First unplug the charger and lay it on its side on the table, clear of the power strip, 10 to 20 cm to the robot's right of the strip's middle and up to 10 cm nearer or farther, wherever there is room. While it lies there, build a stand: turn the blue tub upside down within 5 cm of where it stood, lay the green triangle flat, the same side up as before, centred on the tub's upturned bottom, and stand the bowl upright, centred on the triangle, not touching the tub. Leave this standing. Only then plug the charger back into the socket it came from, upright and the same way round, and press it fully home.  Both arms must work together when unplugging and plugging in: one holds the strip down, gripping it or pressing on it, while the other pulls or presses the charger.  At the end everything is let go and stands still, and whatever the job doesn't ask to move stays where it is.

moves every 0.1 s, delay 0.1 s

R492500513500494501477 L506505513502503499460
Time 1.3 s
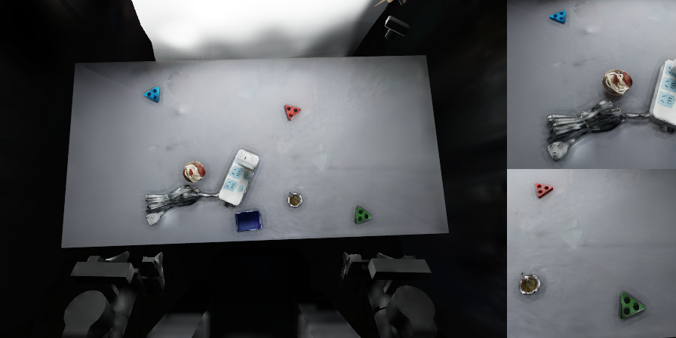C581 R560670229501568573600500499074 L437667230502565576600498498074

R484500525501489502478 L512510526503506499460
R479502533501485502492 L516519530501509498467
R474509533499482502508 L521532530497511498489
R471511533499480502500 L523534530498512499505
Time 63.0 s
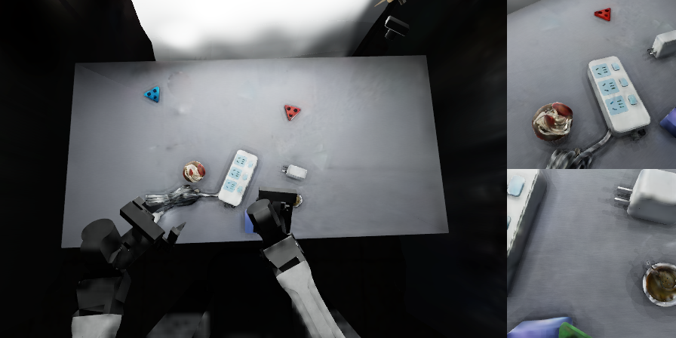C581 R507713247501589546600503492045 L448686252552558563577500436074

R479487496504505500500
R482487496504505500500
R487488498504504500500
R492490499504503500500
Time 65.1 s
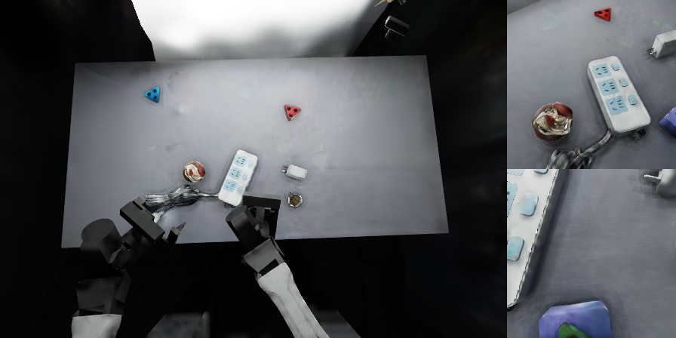C581 R501717245504589546599501489045 L448686252552558563577500436074

R499499499
R499499499
hold
hold
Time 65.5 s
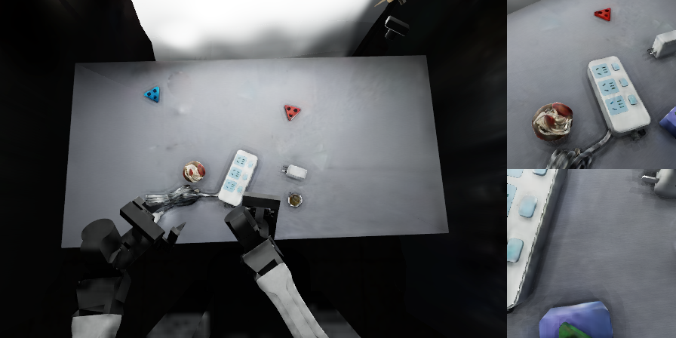C581 R501717245505589546599501488045 L448686252552558563577500436074

hold
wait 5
R499499500500500500519
R499499499500500500519
R499499500500500500511
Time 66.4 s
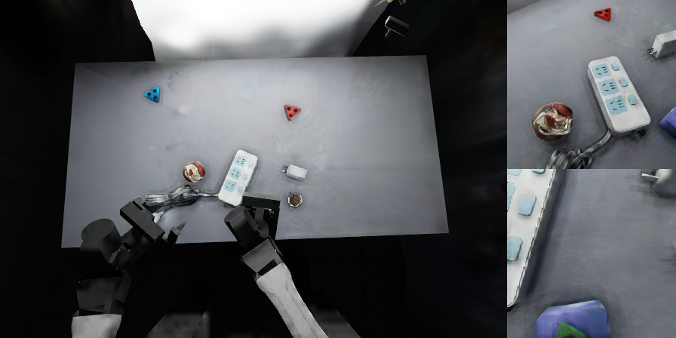C581 R501717245505589545599500488067 L448686252552558563577500436074

hold
R499481503504500503500
R498464505508500505500
R498447506511500508500
R498430507515500510500
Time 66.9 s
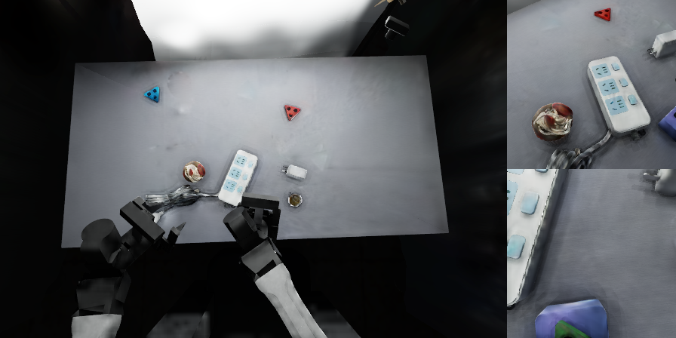C581 R500714245504588547599502488064 L448686252552558563577500436074

R514442510512500507506
R529464512507501503506
R537485512502501500500
R545499511499501497500
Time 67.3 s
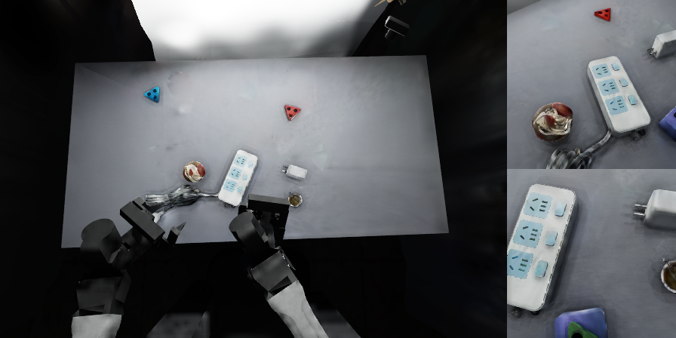C581 R504702248500584554599509486071 L448686252552558563577500436074

R545504507498500497500
R542507503497499496500
R530503501498498497500
R524503500498497498500
